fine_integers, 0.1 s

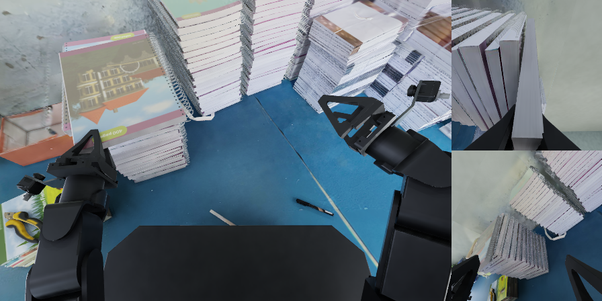R 469 -174 489, 81 56 -16, 28 -61 -74, 99. L 436 281 446, 99 10 2, -1 -1 100, 18. Base. Camera 218 27 779, 49 0 -87, 0 -100 0
46883,-17417,48923,-18820,2361,-12114,9928,43562,28081,44602,11555,12686,13018,1795,0,0,0

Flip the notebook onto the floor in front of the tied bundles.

46890,-17409,48928,-18802,2339,-12107,9928,43771,28106,46342,11476,12667,12998,0,0,0,-2
